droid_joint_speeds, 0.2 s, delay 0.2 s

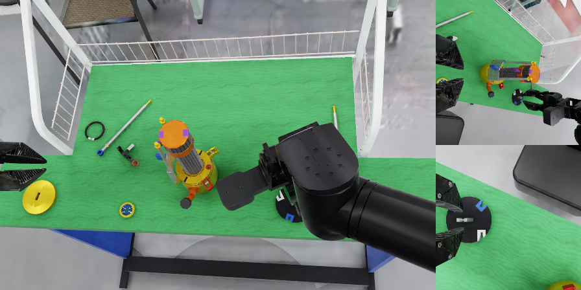R joints -64 -55 93 -118 12 39 71, 392 -196 60, 1 0 -100, 89 45 1, 25. L joints -19 106 -38 -128 65 8 -38, 365 230 263, 26 -73 -64, -94 -33 0, 15. Camera 160 -200 874, 38 19 -91, 10 -98 -16

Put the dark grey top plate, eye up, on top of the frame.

[0.04, 0.04, 0.02, 0.07, 0.01, -0.02, -0.06, 0.80, 0.00, 0.00, 0.00, 0.00, 0.00, 0.00, 0.00, 0.83]
